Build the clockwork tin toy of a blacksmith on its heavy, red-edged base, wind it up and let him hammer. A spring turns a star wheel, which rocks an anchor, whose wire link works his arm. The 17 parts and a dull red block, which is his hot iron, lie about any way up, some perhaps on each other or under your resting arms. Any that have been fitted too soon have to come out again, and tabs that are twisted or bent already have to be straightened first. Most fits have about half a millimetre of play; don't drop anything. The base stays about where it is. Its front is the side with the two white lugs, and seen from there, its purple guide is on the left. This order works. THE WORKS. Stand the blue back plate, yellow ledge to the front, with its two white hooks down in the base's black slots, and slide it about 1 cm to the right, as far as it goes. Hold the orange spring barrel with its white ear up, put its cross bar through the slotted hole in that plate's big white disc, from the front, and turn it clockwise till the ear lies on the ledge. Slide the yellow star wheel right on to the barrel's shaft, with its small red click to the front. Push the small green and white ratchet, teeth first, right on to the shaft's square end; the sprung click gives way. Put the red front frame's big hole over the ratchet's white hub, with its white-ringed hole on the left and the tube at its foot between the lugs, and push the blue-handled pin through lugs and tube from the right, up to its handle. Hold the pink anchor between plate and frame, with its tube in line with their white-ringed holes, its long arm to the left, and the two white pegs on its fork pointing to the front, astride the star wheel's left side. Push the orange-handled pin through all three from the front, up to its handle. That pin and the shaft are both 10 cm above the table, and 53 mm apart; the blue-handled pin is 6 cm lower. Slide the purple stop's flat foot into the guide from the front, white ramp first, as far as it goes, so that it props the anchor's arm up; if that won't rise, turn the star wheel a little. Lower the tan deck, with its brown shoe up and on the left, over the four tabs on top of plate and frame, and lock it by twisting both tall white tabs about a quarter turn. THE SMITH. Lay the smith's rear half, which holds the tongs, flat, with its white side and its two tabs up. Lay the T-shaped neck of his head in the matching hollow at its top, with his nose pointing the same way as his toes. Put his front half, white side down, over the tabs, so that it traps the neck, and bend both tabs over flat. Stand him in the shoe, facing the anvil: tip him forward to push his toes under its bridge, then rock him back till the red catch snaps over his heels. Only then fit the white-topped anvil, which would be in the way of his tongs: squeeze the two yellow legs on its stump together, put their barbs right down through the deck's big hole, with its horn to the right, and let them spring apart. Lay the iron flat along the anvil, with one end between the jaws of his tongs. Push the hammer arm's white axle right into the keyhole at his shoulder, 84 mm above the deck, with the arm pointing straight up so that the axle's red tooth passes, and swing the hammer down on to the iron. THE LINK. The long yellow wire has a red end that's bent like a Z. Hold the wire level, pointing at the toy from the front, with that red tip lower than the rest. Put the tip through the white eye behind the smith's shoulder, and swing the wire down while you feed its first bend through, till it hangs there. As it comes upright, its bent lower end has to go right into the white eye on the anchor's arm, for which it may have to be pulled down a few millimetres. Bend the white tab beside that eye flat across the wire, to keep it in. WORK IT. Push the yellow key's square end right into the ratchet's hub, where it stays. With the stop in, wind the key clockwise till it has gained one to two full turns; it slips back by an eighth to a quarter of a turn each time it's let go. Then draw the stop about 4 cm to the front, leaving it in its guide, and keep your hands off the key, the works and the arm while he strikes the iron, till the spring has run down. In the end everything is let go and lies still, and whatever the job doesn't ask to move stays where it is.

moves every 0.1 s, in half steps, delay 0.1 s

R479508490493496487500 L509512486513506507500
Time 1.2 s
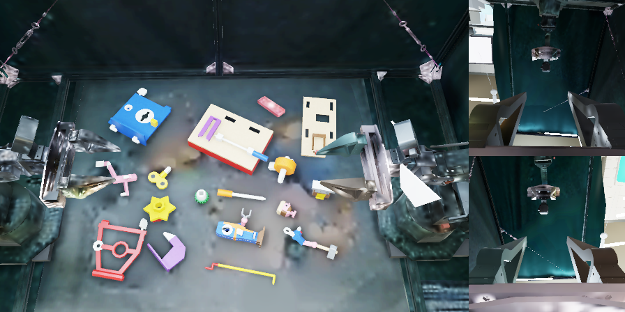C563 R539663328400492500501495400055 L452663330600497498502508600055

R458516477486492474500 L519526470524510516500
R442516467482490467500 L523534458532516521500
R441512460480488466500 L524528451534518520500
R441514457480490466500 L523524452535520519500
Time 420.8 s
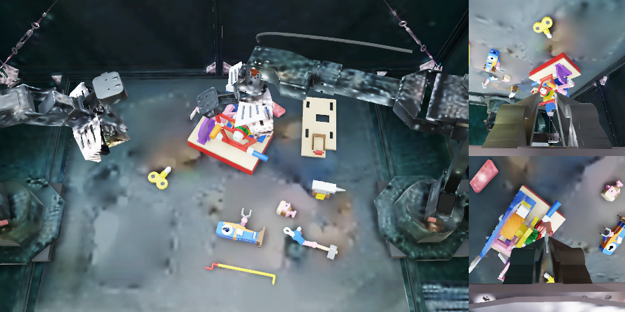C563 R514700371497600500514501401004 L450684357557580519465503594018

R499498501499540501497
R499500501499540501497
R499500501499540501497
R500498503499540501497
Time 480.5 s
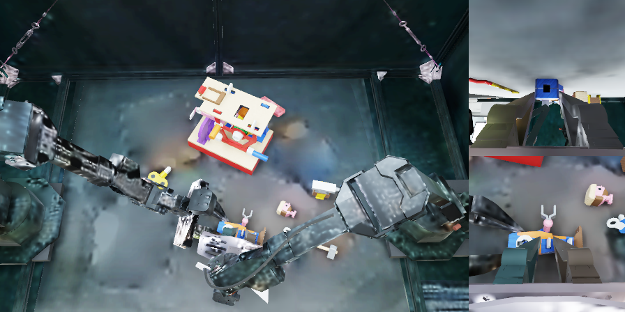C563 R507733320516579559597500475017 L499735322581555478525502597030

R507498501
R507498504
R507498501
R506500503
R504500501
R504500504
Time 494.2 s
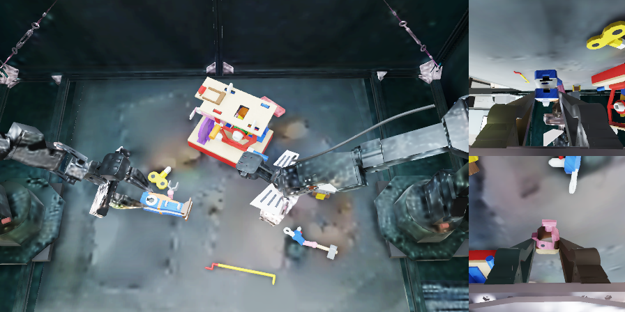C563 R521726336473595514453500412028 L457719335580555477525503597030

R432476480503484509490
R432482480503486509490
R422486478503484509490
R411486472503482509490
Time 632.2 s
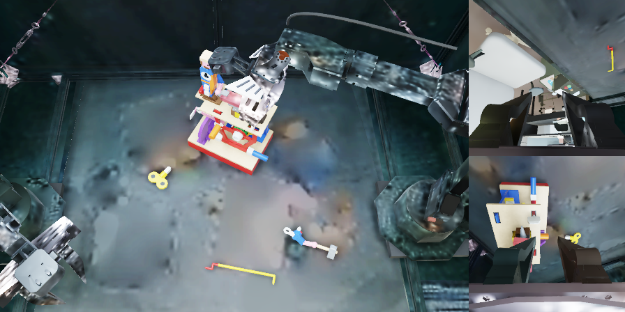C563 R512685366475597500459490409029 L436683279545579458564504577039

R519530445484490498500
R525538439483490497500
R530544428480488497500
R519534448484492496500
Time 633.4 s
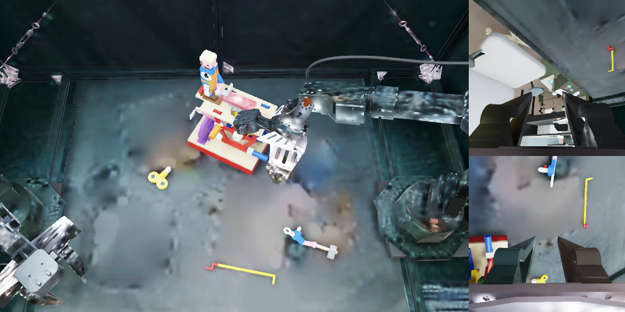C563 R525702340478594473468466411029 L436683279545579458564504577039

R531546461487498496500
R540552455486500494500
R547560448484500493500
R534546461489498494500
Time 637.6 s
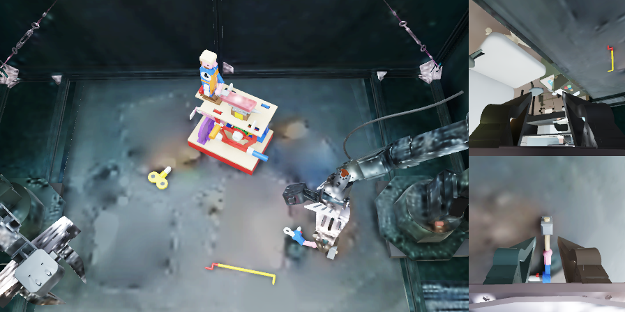C563 R552736313484588454461452422029 L436683279545579458564504577039

R499510496
R501504499
hold
hold
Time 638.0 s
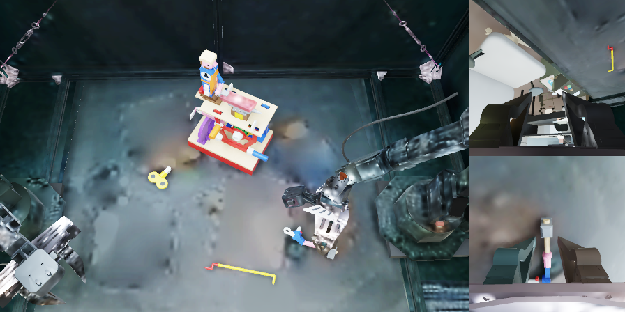C563 R552737312484588454460452422029 L436683279545579458564504577039

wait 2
R500500500500500500471
R500500500500500500471
R500500500500500500484
hold
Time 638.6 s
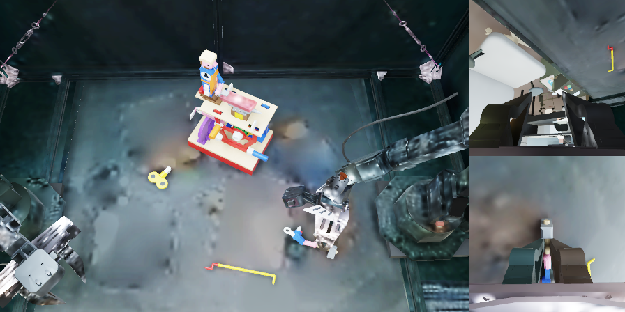C563 R552738312484588454460452422005 L436683279545579458564504577039

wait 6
R500478500 L517492475487496501494
R500454500 L533482451473492501494
R497452500 L536480451475492500500
R479442498497502497496 L541476454472488500500
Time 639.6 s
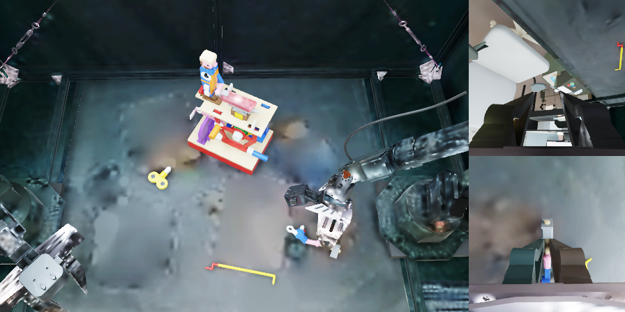C563 R554735312485588454459452422004 L437682276545577454563509577034

R462430498494504491496 L548474452469486500500
R459434498494502491497 L544474459472486500500
R449438500494502486496 L550472462470484498500
R436438501493506479497 L555470459467482498500
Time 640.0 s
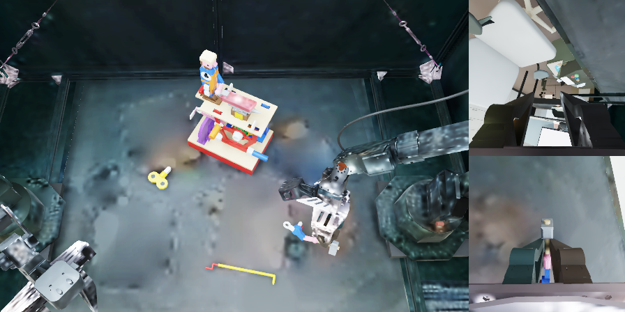C563 R550725311490587452454453425004 L444679266548568444557524578034

R445452501496504482496 L550472468472486497500
R446456502497506480496 L557472472470482498500
R443452505499508476496 L567468471467478498500
R443452508502508473497 L578466471462472498500
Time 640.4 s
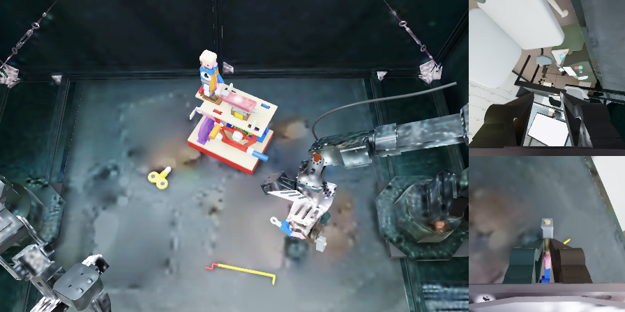C563 R541717311500586450444459428004 L453676259553557438550538578034

R448456509503506475496 L582468475462470498500
R453458510504506479496 L585468487463468497500
R457460511506506480496 L585470492465468495500
R469472508504504490496 L586476502468468496500
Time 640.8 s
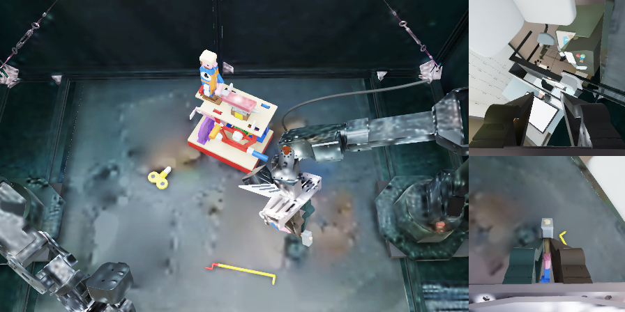C563 R534711313513586451434470431004 L466672255564544437536556575034

R479482504 L586476508468466496500
R486488503 L588482518469464497500
R487488501 L585484523470462496500
R490490501 L582488532473460496500
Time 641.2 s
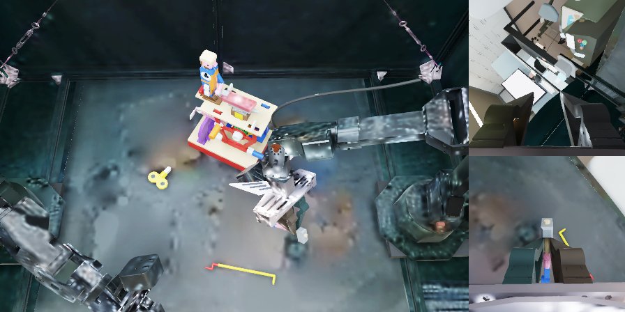C563 R532710314516586452433474431004 L480671255576533443522569569034

R489490500 L580496536473458498500
R492492500 L577500544473458498500
R496494501 L575502550476458496500
L570506557479456496500
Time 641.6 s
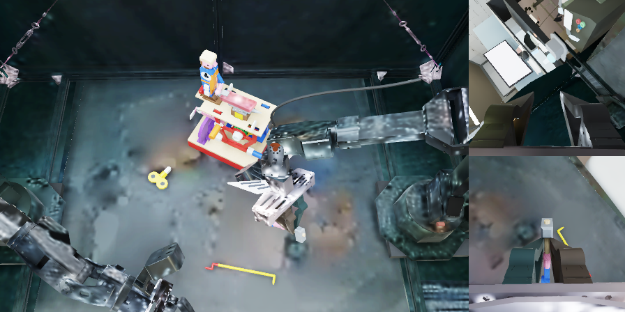C563 R531709314515586452433473431004 L493673260587525459506579561034

L566510561480456497500
L560514564483456497500
L556516568483456497500
L549520573484456496500
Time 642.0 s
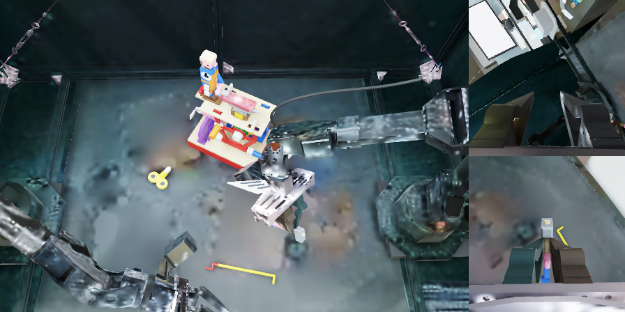C563 R531709314515586452433473431004 L503678268595522480491585551034

L543522575486454497500
L536526579489454497500
L530528579490454499500
L519512557494470497500
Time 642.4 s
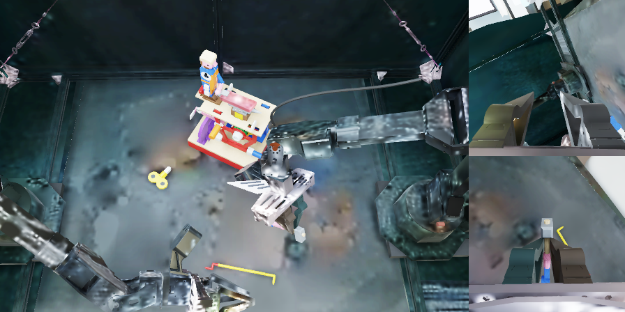C563 R531709314515586452433473431004 L510686280597522504478589540034

L515514558494470497500
L512522564494464497500
L511514554496472499500
L505516557496470499500
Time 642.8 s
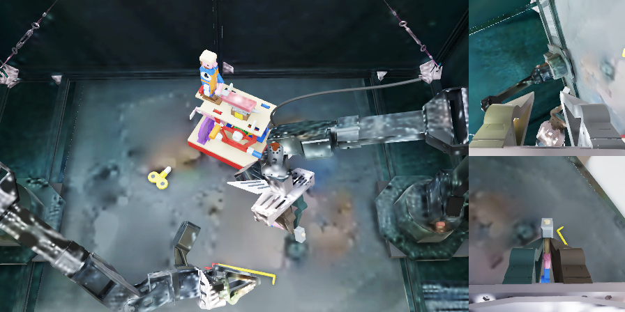C563 R531709314515586452433473431004 L512693289595523522470590533034

L504522564496464499500
L502514554499470499500
L498518555499470499500
L494524562499464499500
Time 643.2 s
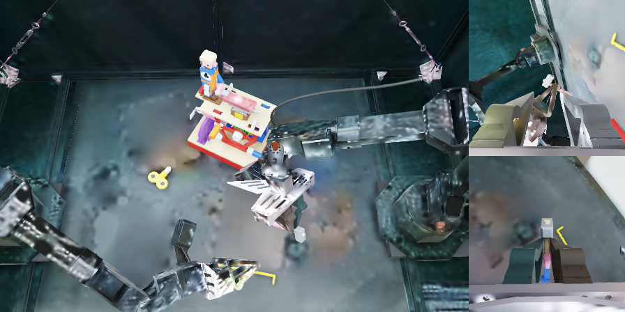C563 R531708314515587452433473431004 L512699297589525539464590525034

L495516552500472500500
L490516552500472500500
L485514551501470499500
L484518549503470500500
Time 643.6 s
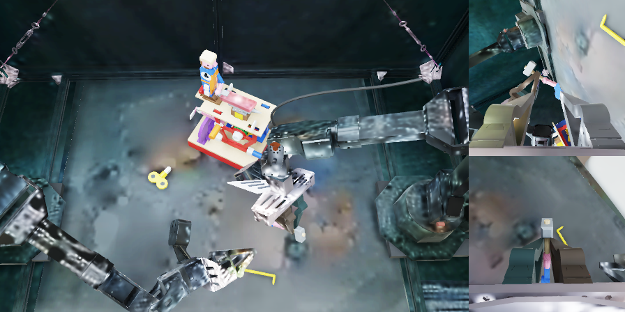C563 R531708314515587452433473431004 L510705304580526554458589518034

L497508545501480499500
L510502541500488497500
L517498537500492497500
L515492533500492497500
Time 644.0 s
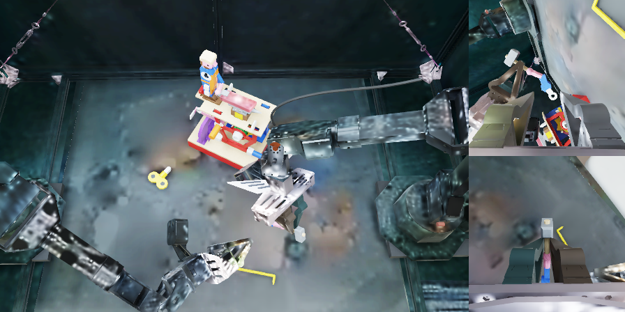C563 R531708314515587452433473431004 L509710311573527563455588514034

L513490527
L511490523
L511490523500496497500
L511490523
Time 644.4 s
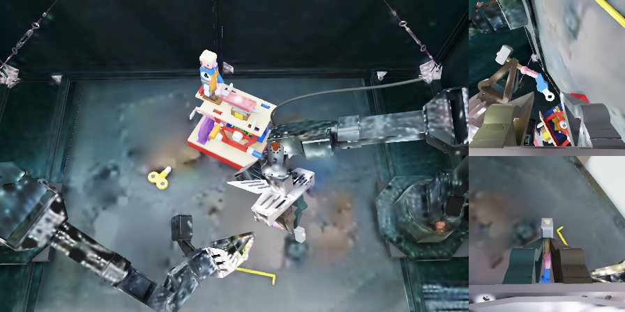C563 R531708314515587452433473431004 L511712314571527565455588513034

L513488521501496499500
L510486516
L507484513
L504482510
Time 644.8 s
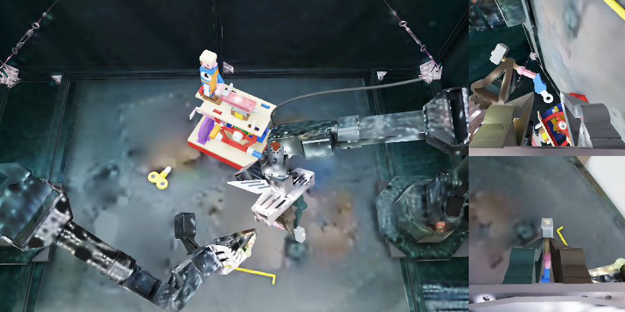C563 R531708314515587452433473431004 L512712316570527566454588512034

L503484509
L503482509
L503484509
L503484506
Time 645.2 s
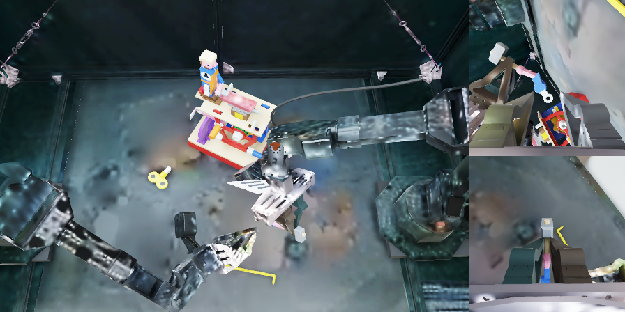C563 R531708314515587452433473431004 L512713316570527566454588513034

L503484503
L501488499
L500490500
L500496500
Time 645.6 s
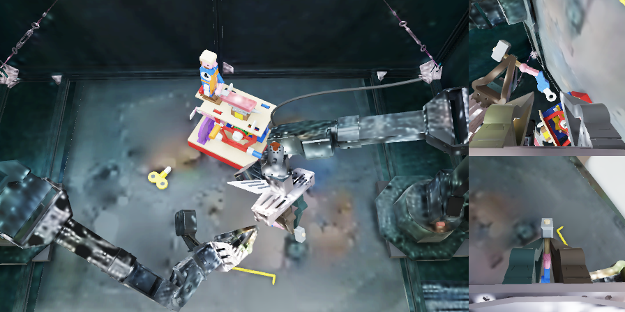C563 R531708314515587452433473431004 L512711317570526566455588513034

hold
hold
hold
L511506511
L521508521501502499500
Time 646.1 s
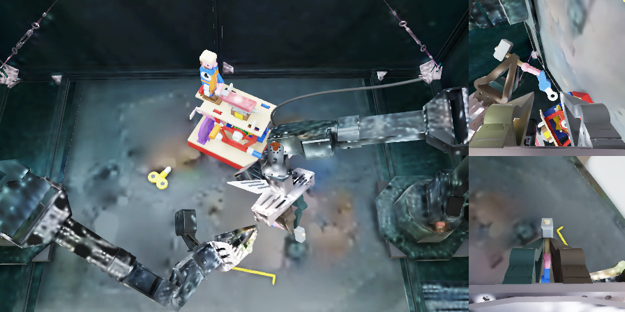C563 R531708314515587452433473431004 L512710317570526566455589513034

L524510524
L522518523
L518522516
L515522510
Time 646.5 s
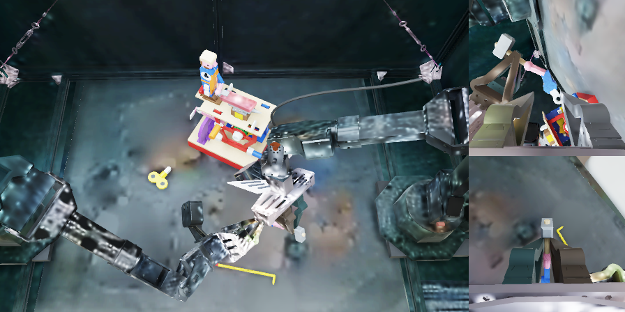C563 R531708314515587452433473431004 L516710321571525566457589513034

L514520509
L513520507
L513520510
L513522510
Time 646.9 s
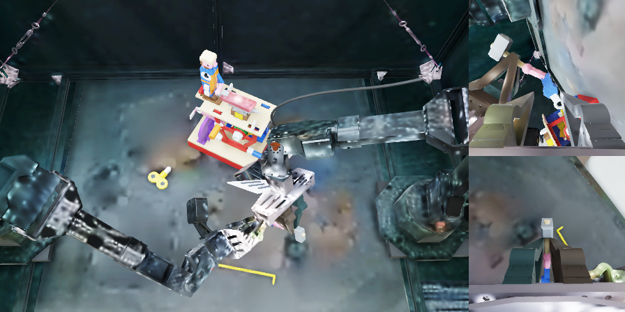C563 R531708314515587452433473431004 L518710323571525566457589513034

L510520507
L507518507
L504516504
L503516503
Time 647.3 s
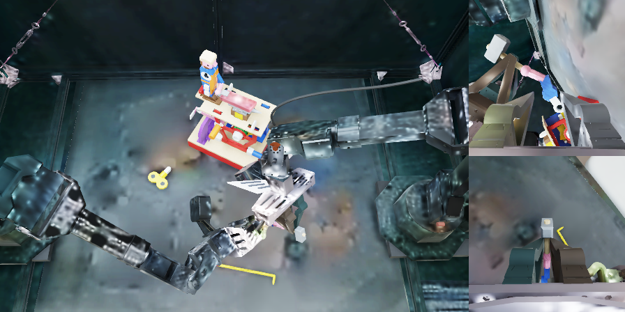C563 R531708314515586452433473431004 L520711324571525566457589513034

L501514501
L501516501
L501514501
L500514500
L500508500
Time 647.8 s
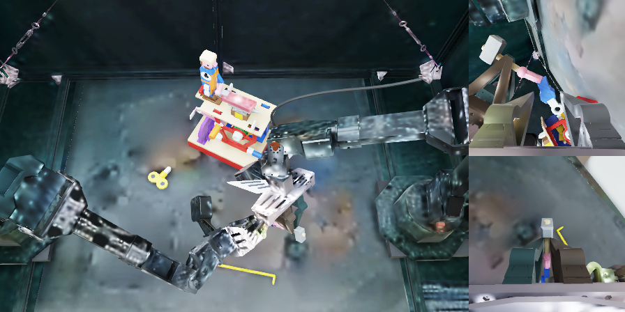C563 R531708314515586452433473431004 L520712324571525566456589513034

L500504497
hold
hold
hold
L500500500500500500466
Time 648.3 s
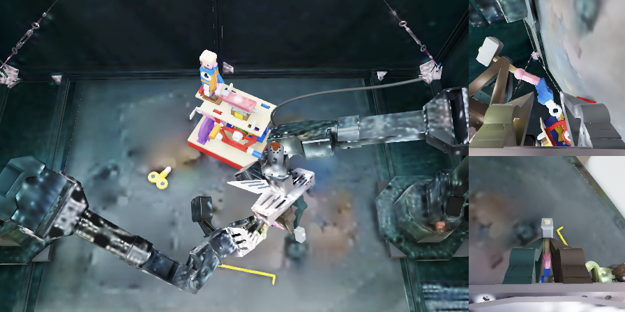C563 R531708314515586452433473431004 L520713324571525566456589514034

L500500497500502500466
L500502500500502500479
L499502501500500500480
L499502499501500501480
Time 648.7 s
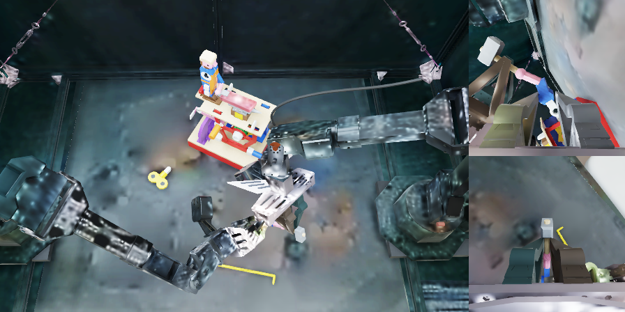C563 R531708314515586452433473431004 L520713324571525566456589513021

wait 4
R500500500500500500514
R500500500499500499514
R499500501500500500510
hold
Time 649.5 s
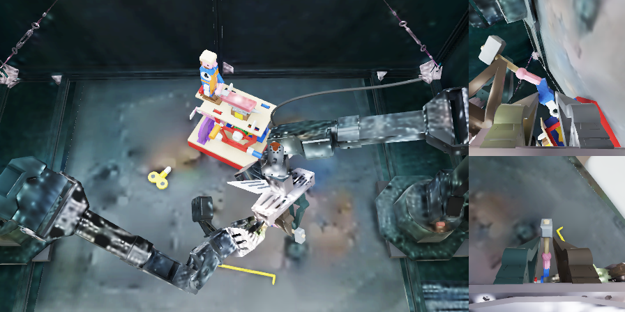C563 R531708314515586452433473431016 L520713324571525566455588514020

hold
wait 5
R496476516
R490450530
R493456527
